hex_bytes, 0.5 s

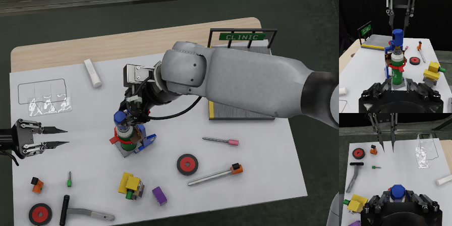R -116 1044 377, -50 87 -3, -8 -1 100, 33. L -261 1091 343, 84 50 20, 23 0 -97, 26. Camera 1270, 0 94 35, 100 0 0

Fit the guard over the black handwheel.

7B5801886800800800FFF800800800800800800B4B
